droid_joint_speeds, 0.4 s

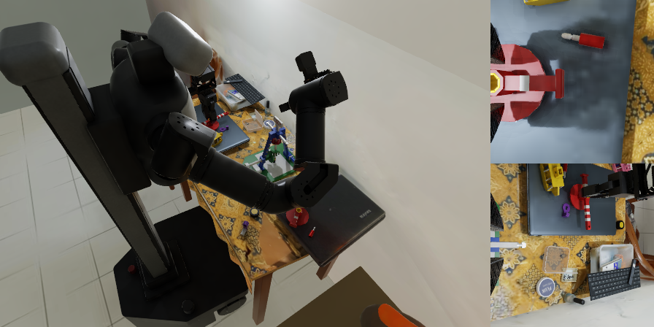R joints -64 -37 42 -112 -22 61 75, 450 -16 331, -4 71 -70, 100 6 0, 24. L joints 11 75 -4 -117 -35 -49 -73, 272 345 70, 0 -1 -100, -18 98 -1, 36. Camera -62 -707 959, 30 60 -74, 89 -45 0

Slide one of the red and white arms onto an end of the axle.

[0.00, 0.00, 0.00, 0.00, 0.00, 0.00, 0.00, 0.73, 0.00, 0.00, 0.00, 0.00, 0.00, 0.00, 0.00, 1.00]
